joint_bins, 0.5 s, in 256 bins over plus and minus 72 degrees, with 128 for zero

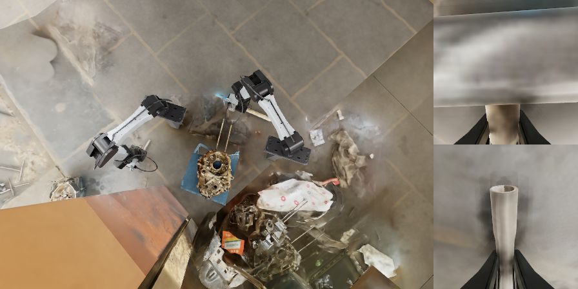R joints -29 177 75 6 2 -21, 234 -447 17, -10 2 -99, -14 -99 0, 15. L joints -131 179 91 -4 0 -37, -235 46 17, 1 1 -100, -100 7 -1, 22. Camera 217 33 1542, -12 -4 -99, -32 95 0

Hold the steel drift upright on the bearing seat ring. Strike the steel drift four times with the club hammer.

128 128 128 128 128 128 0 128 128 128 128 128 128 0
